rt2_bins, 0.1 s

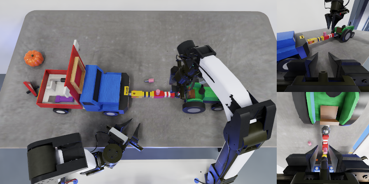R 352 -150 108, -2 29 -96, -100 3 3, 33. L 214 3 61, 81 -53 -25, -56 -83 -3, 34. Camera 9 -5 835, 41 -1 -91, -1 -100 1

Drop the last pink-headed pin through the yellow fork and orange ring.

0 137 131 126 131 133 127 158 128 128 129 127 128 128 159
